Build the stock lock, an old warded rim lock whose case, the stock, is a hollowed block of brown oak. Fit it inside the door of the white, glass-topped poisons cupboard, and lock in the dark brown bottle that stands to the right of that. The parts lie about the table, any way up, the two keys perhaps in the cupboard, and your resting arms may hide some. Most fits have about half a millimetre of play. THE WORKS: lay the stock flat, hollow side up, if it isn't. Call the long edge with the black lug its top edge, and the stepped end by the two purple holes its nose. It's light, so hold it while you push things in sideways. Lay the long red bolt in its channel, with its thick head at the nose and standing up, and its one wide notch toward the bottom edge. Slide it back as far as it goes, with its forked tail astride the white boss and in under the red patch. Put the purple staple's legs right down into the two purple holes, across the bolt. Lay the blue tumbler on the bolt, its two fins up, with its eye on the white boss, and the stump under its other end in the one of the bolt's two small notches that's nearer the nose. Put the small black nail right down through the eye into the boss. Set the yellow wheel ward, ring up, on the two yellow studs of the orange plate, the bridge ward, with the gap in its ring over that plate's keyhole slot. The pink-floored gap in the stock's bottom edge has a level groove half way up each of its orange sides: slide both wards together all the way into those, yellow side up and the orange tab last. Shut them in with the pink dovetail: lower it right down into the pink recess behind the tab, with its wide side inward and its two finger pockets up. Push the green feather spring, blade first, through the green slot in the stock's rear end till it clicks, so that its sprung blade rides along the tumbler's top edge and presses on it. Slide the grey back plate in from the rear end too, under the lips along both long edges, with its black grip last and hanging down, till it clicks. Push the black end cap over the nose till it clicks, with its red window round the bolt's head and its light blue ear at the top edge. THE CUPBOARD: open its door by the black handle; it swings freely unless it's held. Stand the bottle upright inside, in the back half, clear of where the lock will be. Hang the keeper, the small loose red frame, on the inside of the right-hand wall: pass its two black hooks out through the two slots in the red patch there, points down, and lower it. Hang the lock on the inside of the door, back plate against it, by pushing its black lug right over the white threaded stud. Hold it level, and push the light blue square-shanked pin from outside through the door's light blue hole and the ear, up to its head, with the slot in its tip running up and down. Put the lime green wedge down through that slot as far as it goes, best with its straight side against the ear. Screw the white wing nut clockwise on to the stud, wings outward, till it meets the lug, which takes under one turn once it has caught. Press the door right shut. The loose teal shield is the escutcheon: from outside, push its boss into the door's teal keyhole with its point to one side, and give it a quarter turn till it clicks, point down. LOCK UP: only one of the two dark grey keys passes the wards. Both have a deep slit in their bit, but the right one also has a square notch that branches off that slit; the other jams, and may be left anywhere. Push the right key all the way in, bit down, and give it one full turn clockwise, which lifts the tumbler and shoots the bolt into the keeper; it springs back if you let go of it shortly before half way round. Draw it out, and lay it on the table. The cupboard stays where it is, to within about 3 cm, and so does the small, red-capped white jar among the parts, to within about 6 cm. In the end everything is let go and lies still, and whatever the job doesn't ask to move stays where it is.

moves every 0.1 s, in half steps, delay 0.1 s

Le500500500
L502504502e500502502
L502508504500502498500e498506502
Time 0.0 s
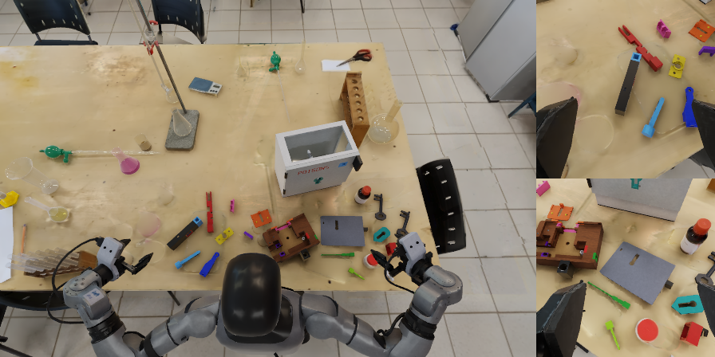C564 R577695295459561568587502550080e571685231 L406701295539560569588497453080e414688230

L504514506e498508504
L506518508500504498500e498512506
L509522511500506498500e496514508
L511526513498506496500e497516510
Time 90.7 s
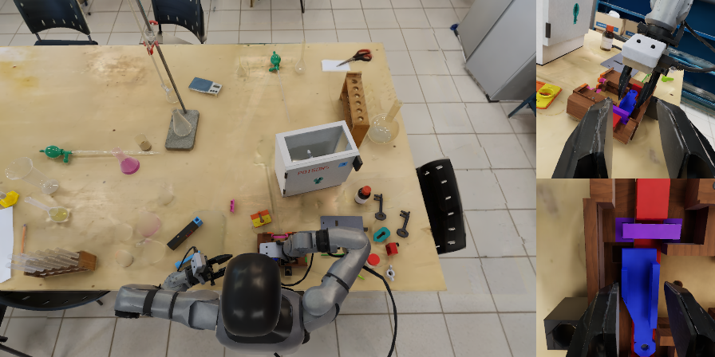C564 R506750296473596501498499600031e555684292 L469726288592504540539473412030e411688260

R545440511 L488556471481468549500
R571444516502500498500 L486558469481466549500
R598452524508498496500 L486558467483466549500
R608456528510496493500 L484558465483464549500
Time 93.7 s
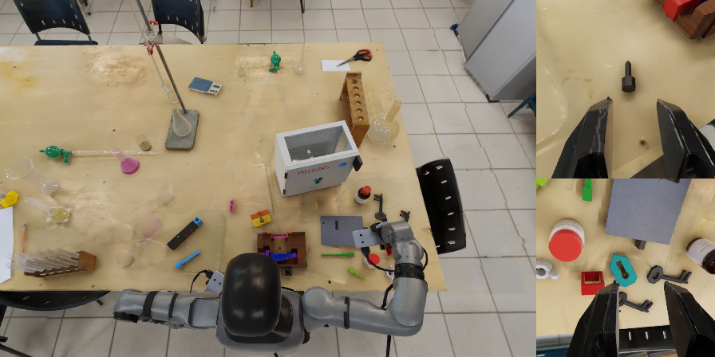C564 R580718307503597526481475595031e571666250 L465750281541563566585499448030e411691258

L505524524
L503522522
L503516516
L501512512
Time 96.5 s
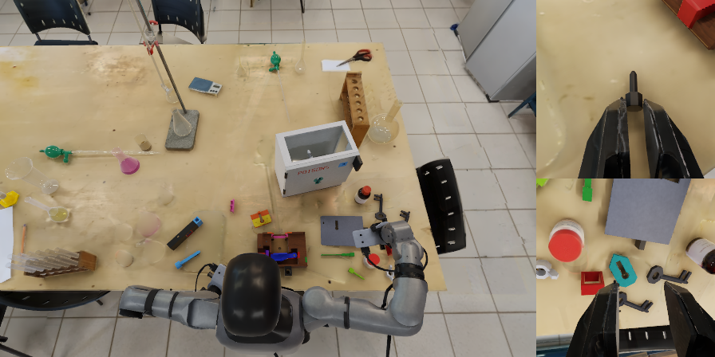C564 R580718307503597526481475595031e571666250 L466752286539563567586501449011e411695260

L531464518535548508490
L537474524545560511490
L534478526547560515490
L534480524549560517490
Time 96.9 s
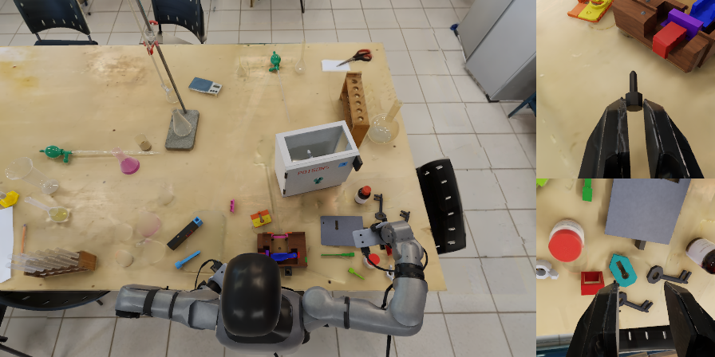C564 R580718307503597526481475595031e571666250 L471746289554552566569516430011e411690260

L531480522549560519490
L531480520549560519490
L533480520549558519490
L533482518549556521490
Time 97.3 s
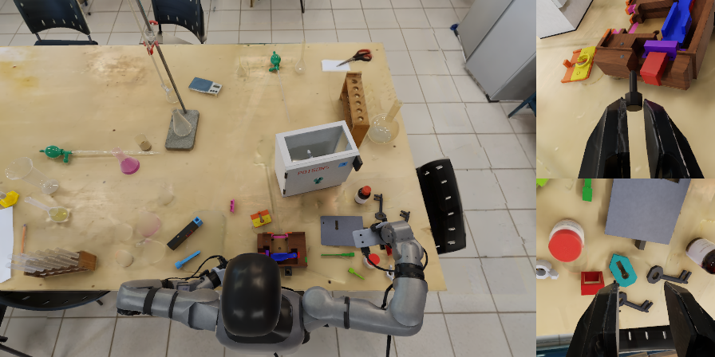C564 R580718307503597526481475595031e571666250 L477742293572541556538544419011e411689263

L537482516551558519490
L537484514551558521490
L539486512551556521490
L539486510551556521490
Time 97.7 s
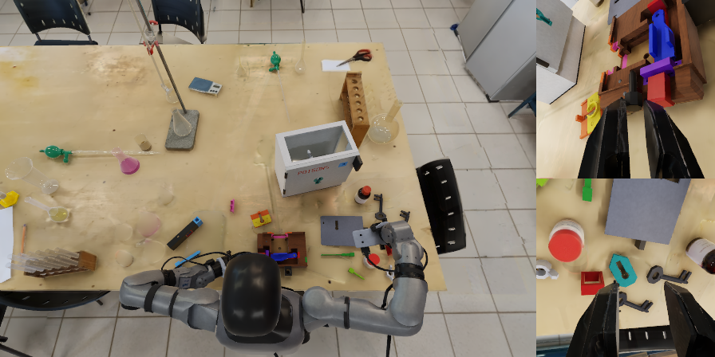C564 R580718307503597526481475595031e571666250 L483739296585536539504569428012e412690266

L539488510553554521490
L539488510553554521490
L539488510555554521490
L537488510555554521490
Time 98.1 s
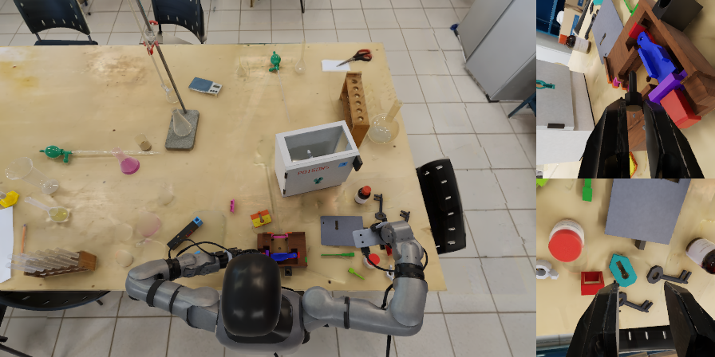C564 R580718307503597526481475595031e571666250 L490737296591537520475586455012e414692272

L537488510555552523490
L537490510555552523490
L537488512555550521490
L537488512555550521490
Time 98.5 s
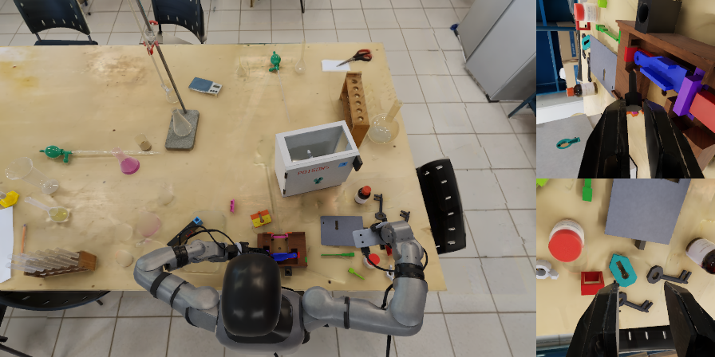C564 R580718307503597526481475595031e571666250 L497736295589546502455589495012e418693279

L537488512557550519490
L537488514557548519490
L537488516557548519490
L539486516557548519490
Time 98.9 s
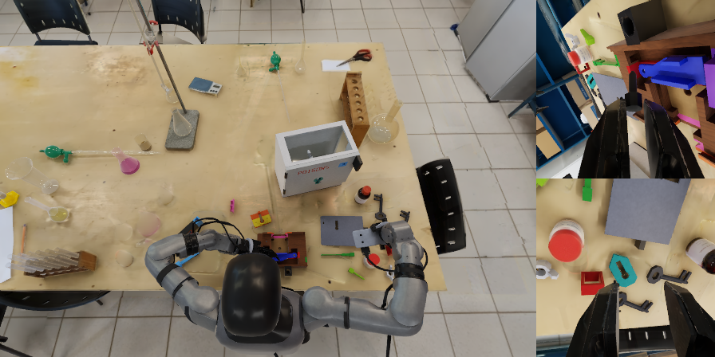C564 R580718307503597526481475595031e571666250 L503736294581558489450578538012e425692288

L537488518557548519490
L539488516557548519490
L539488518559546518490
L539490518559546516490
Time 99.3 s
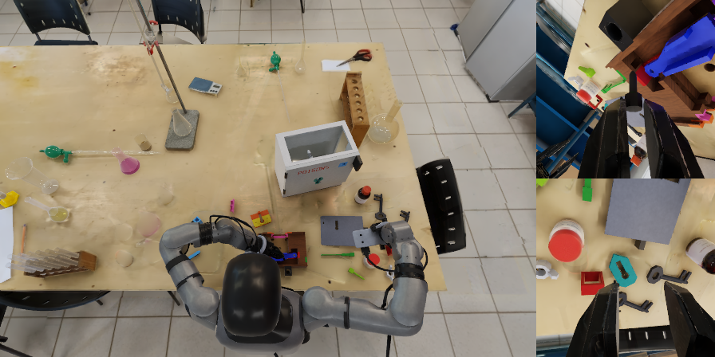C564 R580718307503597526481475595031e571666250 L509736294569571486460553575012e435688296

L541492518559546516490
L541494518559546516490
L541496520559546516490
L535506520549536513490
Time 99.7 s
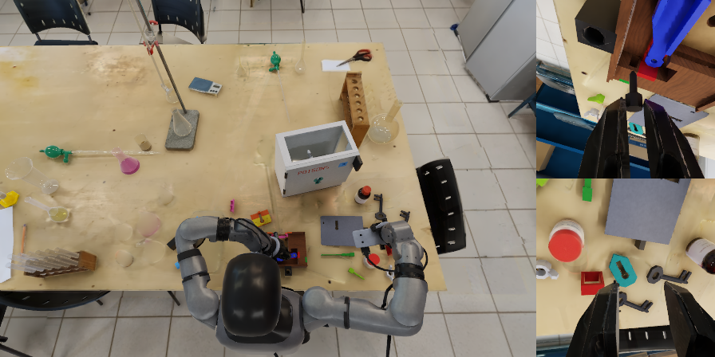C564 R580718307503597526481475595031e571666250 L515737294556583491484521596012e447684301

L529514520539528510490
L521520519524514503490
L517522519514506499490
L515512515508500496490
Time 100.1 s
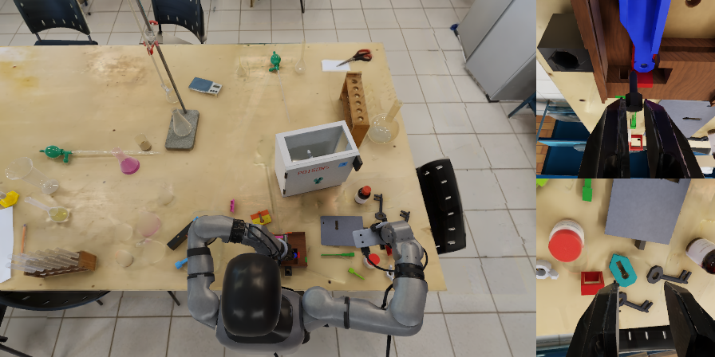C564 R580718307503597526481475595031e571666250 L518742295548588499500501600012e455683302

L515502509504498494490
L514492507502498494490
L514490507502498494490
L514490507502498494490
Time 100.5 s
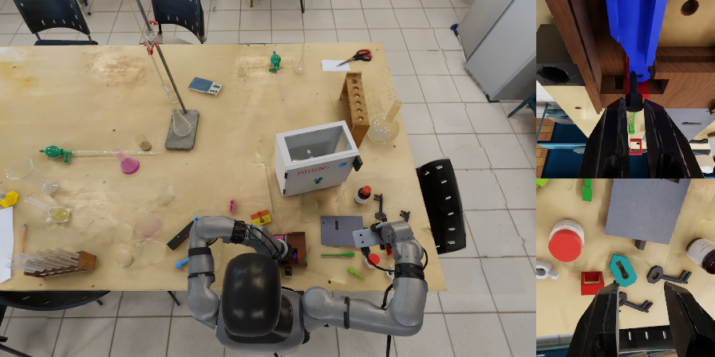C564 R580718307503597526481475595031e571666250 L518744296548588500500500600012e456684302

L514490507502498494490
L512490505
L508492504
L504496500
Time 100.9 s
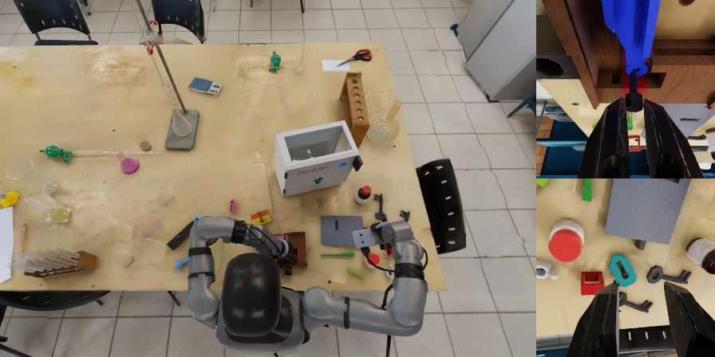C564 R580718307503597526481475595031e571666250 L519743296550587501500499600012e456684302

hold
hold
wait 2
L500504502498500502490
L502508504498500504490
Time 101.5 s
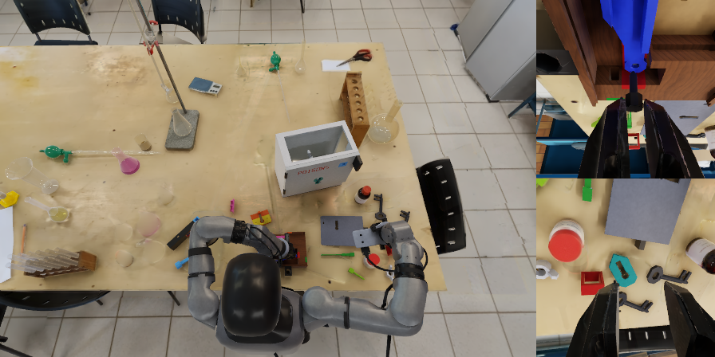C564 R580718307503597526481475595031e571666250 L520743296550586501499499600012e456685302

L500510504
L498512502
L496514502
L496514502
